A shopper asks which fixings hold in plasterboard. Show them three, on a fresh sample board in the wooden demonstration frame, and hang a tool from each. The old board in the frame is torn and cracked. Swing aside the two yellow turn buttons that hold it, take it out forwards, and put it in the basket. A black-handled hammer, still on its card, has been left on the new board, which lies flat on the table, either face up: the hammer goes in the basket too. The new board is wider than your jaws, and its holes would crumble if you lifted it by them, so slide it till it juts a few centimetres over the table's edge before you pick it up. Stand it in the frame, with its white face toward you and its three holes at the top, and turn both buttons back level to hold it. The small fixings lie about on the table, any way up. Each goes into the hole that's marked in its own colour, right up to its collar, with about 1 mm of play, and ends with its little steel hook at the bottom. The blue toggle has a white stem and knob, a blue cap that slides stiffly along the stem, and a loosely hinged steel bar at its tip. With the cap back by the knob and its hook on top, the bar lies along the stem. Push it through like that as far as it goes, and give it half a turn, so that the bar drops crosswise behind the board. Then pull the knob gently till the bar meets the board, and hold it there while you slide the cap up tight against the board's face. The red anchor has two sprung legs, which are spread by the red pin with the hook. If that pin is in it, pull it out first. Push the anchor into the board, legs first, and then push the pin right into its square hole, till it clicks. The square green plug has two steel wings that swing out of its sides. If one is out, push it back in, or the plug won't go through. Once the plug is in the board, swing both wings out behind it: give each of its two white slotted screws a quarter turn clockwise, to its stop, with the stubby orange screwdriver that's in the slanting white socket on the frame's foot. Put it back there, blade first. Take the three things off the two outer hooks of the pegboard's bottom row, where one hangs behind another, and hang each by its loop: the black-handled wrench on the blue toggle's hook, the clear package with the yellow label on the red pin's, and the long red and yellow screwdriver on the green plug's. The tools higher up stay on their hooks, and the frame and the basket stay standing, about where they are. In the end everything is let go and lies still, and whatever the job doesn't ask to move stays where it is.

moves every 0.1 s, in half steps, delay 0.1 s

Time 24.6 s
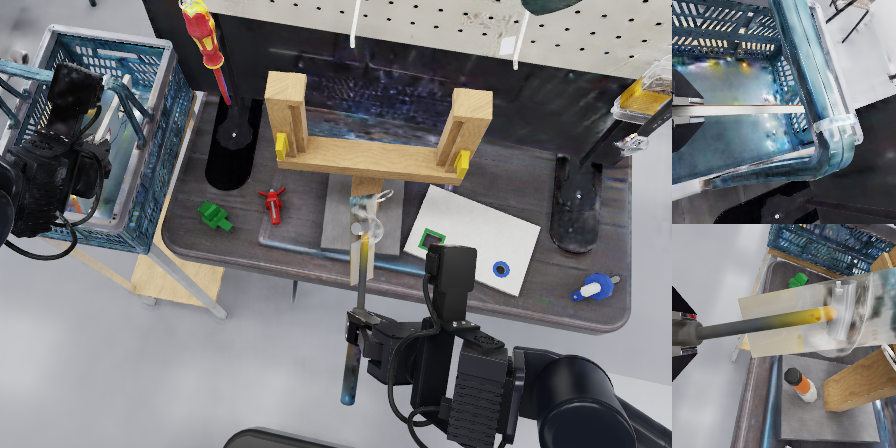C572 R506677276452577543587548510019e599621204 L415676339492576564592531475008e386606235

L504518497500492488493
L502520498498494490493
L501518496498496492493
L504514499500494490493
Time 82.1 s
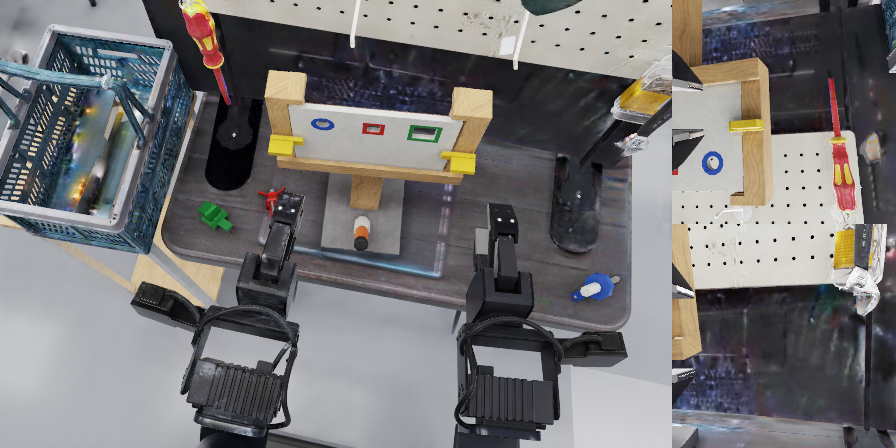C572 R549662305509520598497598480053e574641176 L487653307523518596511402515029e423642189

R535520491488500500500 L516494480493510506500
R539522490486500501500 L516498478491510508500
R546536487478498504500 L520502469486514511500
R562536485478500502500 L523498465484516511500
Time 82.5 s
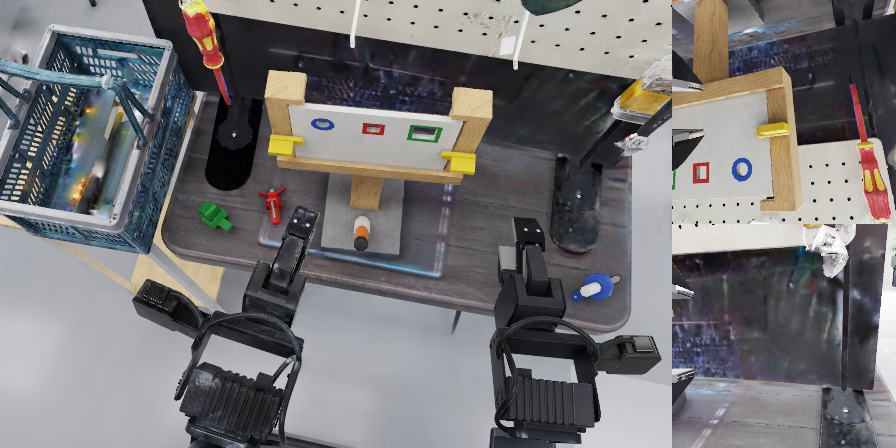C572 R558669303508534594495594466053e581638174 L491653302529528591519405523029e418640191

R537520490488500500500 L514498477491510508500
R537520490486500501500 L516494478493510506500
R546536487478498504500 L522500469486512509500
R562536485478500502500 L523498465484514511500
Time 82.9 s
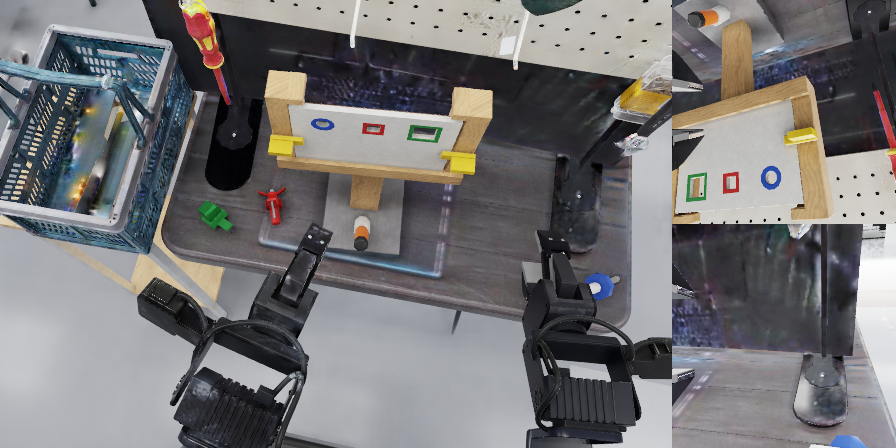C572 R567675300507547588493588454053e588635172 L495653296535539586527409530029e415639192

R541522492485500499500 L514494481491510508500
R539522492486500501500 L514494481493510507500
R549534488480500504500 L521498471488514511500
R567538487478500500500 L524496467486516511500
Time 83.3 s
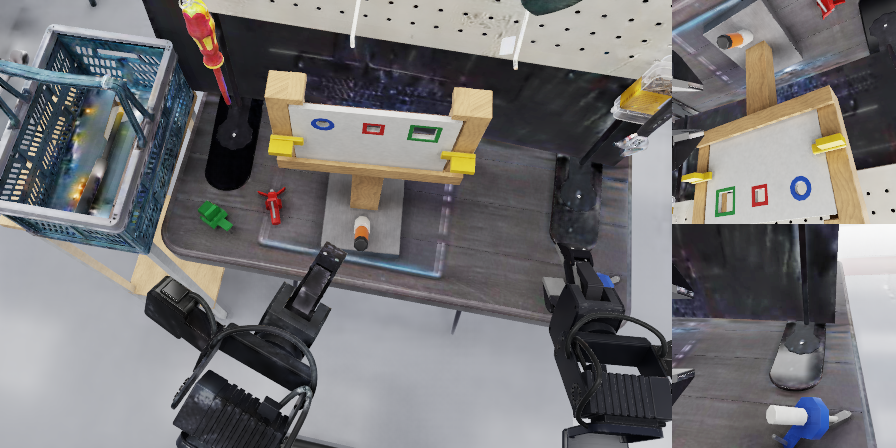C572 R574681297505557582492582444053e593633172 L498654291538548580535413535029e413639193

R542522494486500501500 L514494481491510506500
R542520496486500501500e509494504 L516494480491510506500
R547534489478498502500e512492508 L521498471486512511500
R561534488478502502500 L523494471487514509500
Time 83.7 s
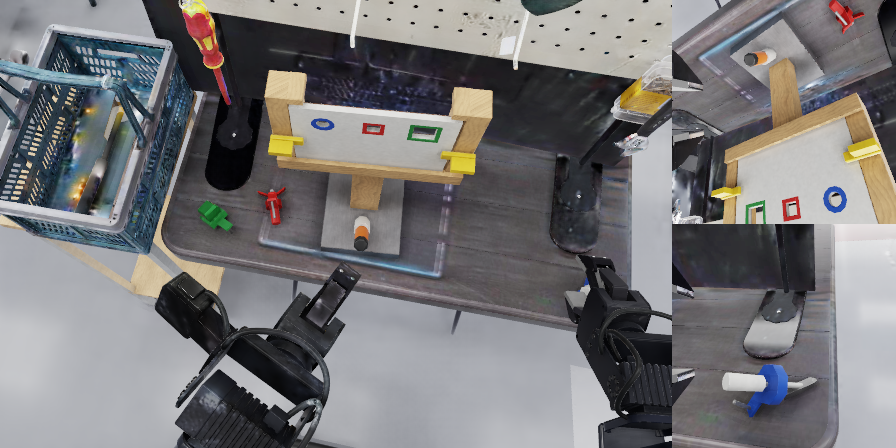C572 R585689294503570572492572431053e597630173 L502654284541559569545421541029e413639196

R542520494488502500500 L517492482493510504500
R534516497490500500500 L511494485495508505500
R529520494488498502500 L513498483493508507500
R534516495490500500500 L513496485493508506500
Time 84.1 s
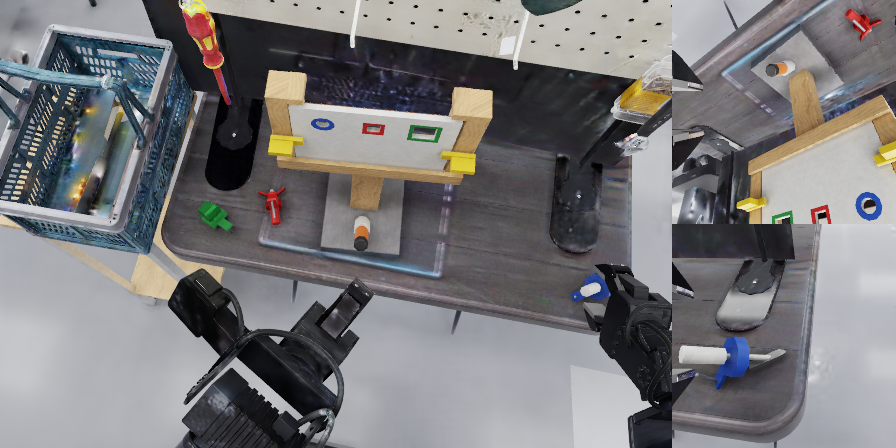C572 R592694292502577564491564424053e600628175 L505654280542565563551426543029e413639199

R526514497490500500500 L512494489495506503500
R520510498492500502500 L509494492496504503500
R516508499 L509496492496504503500
R512508498496500501500 L507496493
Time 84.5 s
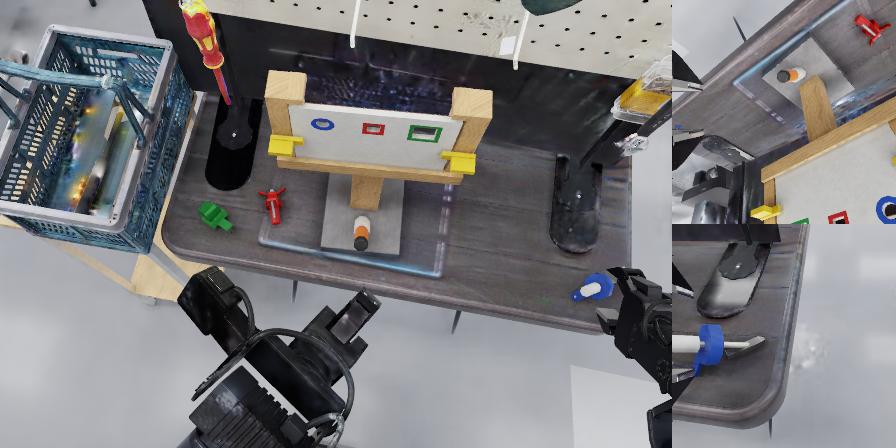C572 R598698290502581558491558419053e602626177 L506654277542570557556430545029e415640201

R512506500496500501500 L507496494498504500500
R514506499496500501500 L507498493496504501500
R514508497494500501500 L505498495498504502500
R508504500 L505496497
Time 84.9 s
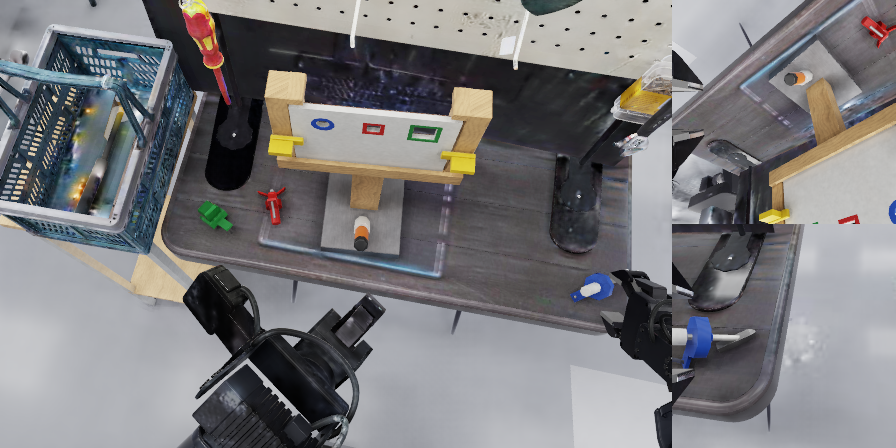C572 R600699290501583555490555417053e603626178 L507654275543572554558432545029e415640202

R503500504 L504496499
hold
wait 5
R498516509500502500500
R497528515500504500500
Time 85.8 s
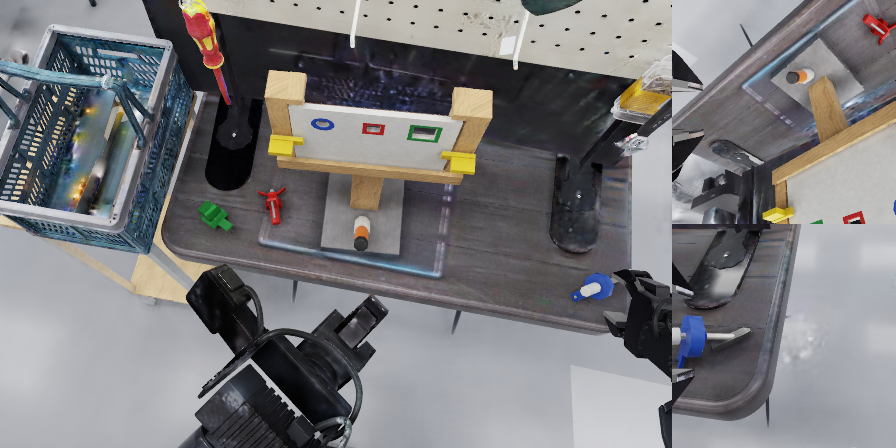C572 R601700290501584555490554417053e602626179 L508654275543572554559432544029e415640203

R495528515500504502500
R499522515
R500518512502504500500
R500510508
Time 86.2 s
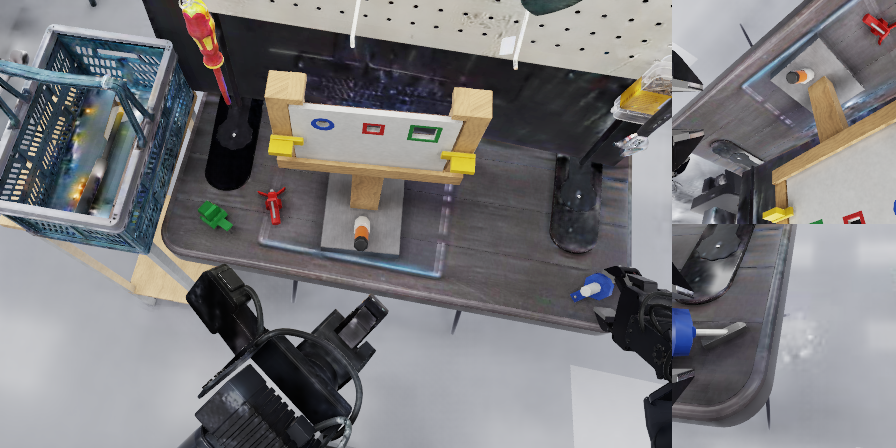C572 R600705293502584555487554417053e600628183 L508653275543572554559432544029e415640203

R497510507
R502510508
R500512508
R500510510
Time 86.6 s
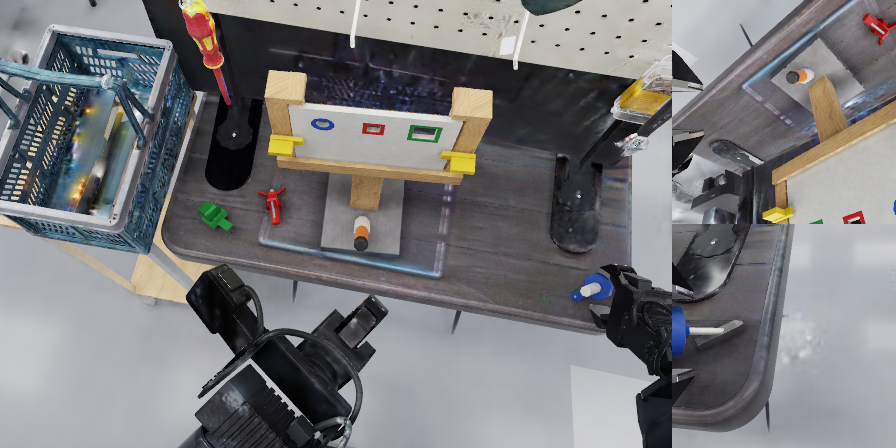C572 R600708294502584555487555417053e598629184 L508653275543572554559432544029e415640203

R500508508
R501504506
hold
R500498502500500500473
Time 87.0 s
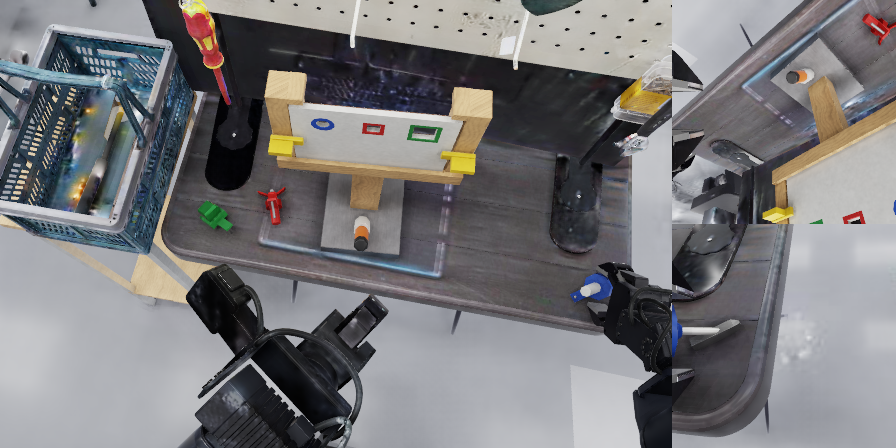C572 R600709295503584555487555417053e597629186 L508653275543572554559432544029e415640203

R498498502500500500473
R498500502500500500482
R498500500500500500489
R500500500500500500489
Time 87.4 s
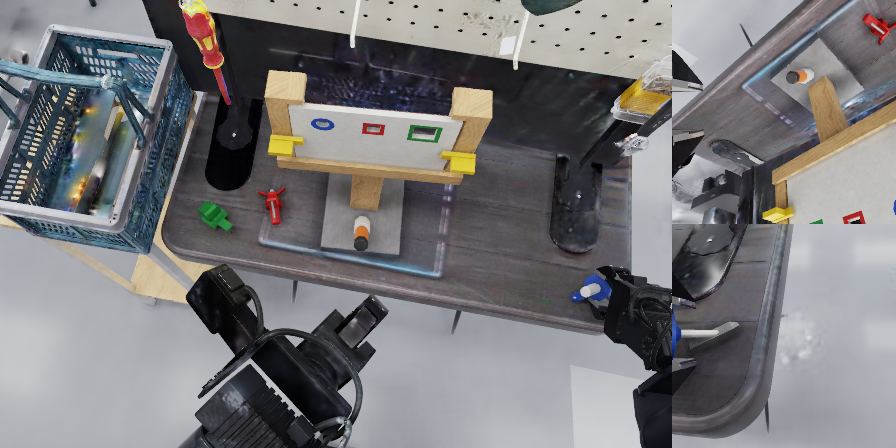C572 R600709295502584555487554417038e597629186 L508653275543572554559432544029e415640203

R500500500500500500489
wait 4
R496470499
R492440500502500502490
R496442503
R475460497507502505490
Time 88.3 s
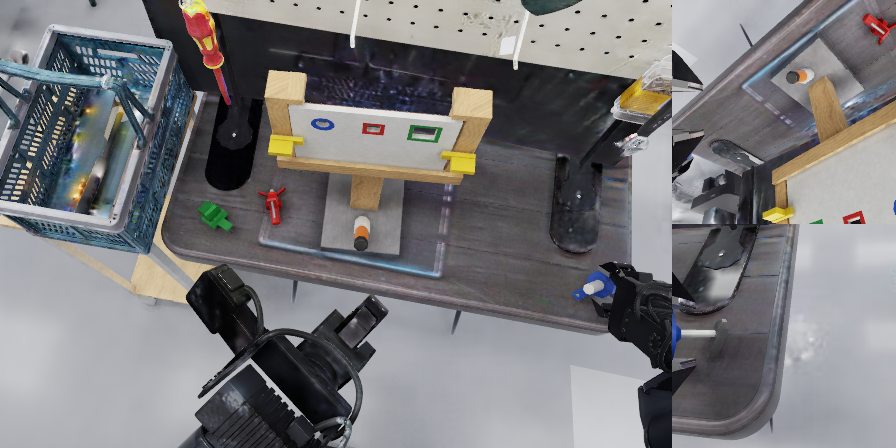C572 R599704295502584555486554417038e599628184 L508653275543572554559432544029e415640203

R448466494510504510490
R440472494510502510490
R438474494511504512490
R435474493511504512490
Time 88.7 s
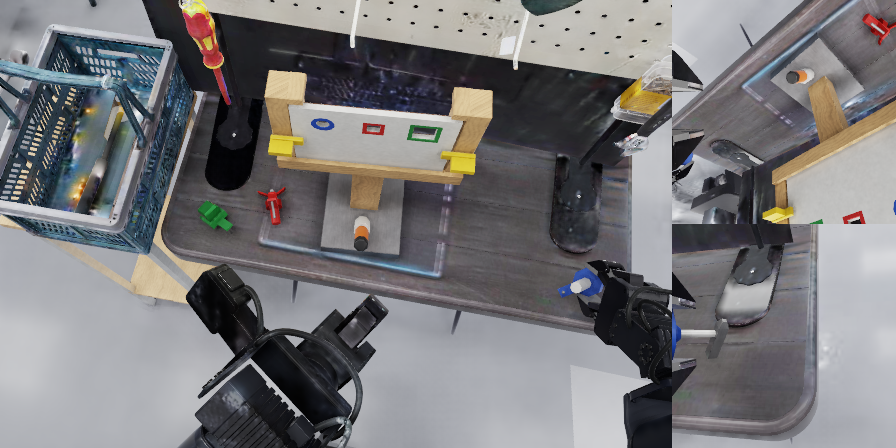C572 R591697294499581559482558420038e598629180 L508653275543572554559432544029e415640203

R433476493511504512490
R435476493513504512490e461524471
R433476493513504512490e457524470
R437478490511506512490
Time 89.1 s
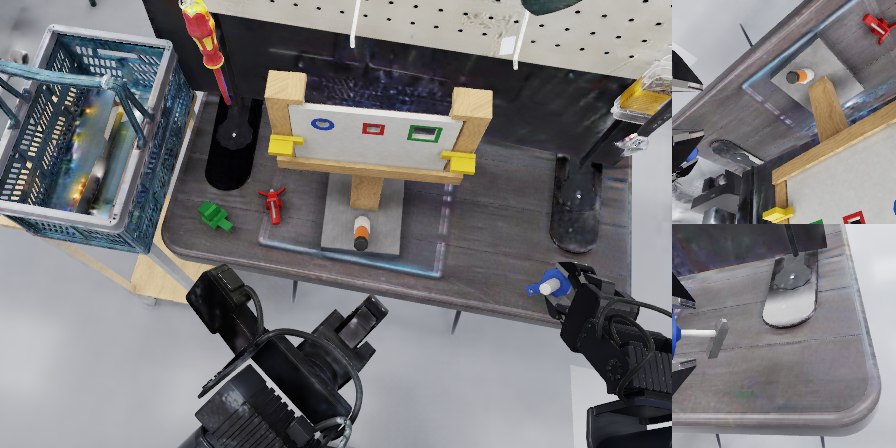C572 R576691293493575566474563427038e591634174 L508653275543572554559432544029e415640203

R439476492513506512490
R433476493513504514490
R433478491511502512490
R433476491511504512490
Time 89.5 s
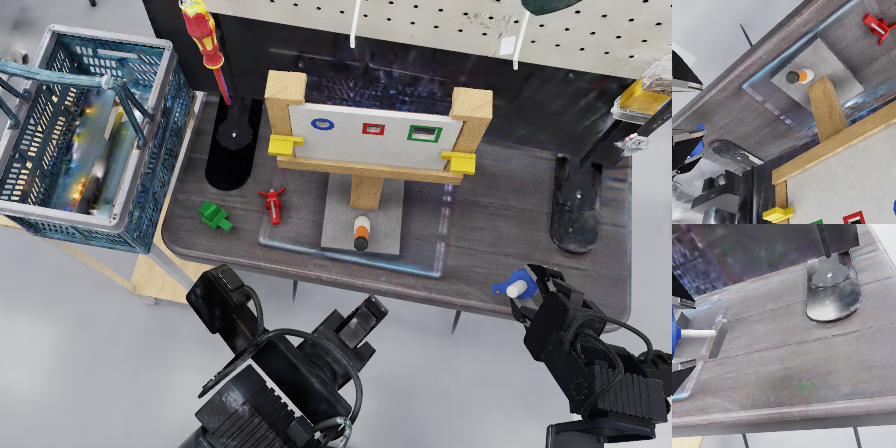C572 R563686292489568573466566433038e584637169 L508653275543572554559432544029e415640203

R431476492511504512490
R433478491511504512490
R435478491511504512490e455512479
R431478490511504512490
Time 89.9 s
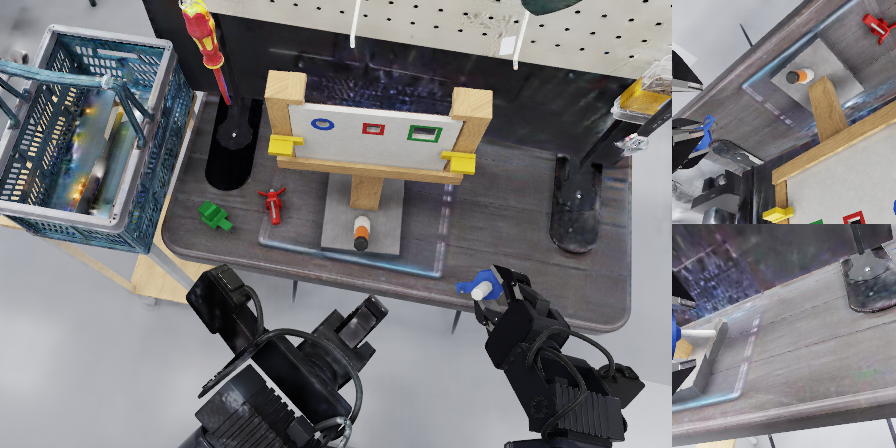C572 R549681290486561578458568440038e576639166 L508653275543572554559432544029e415640203

R433478491511504512490
R435478491511504512490
R435476491511504512490
R437478490511504512490e482502493
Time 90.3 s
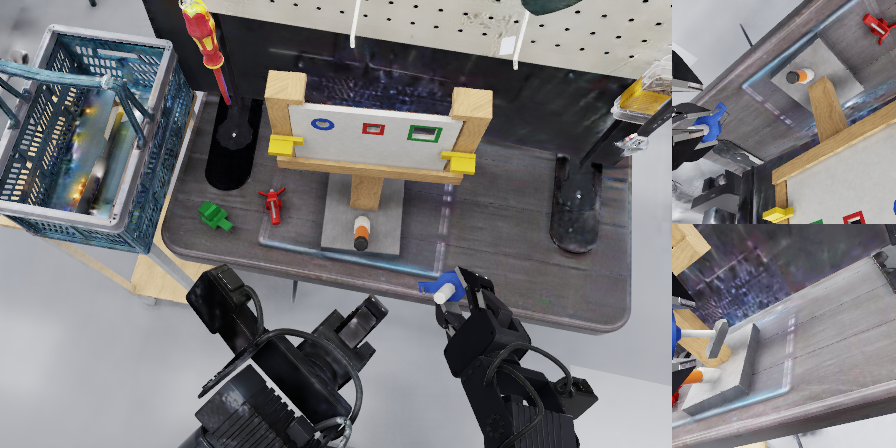C572 R536677289483553583451568446038e568641162 L508653275543572554559432544029e415640203

R462486493507502507490e502500502
R468490494505500505490
R471486498505502505490
R467488497506502507490
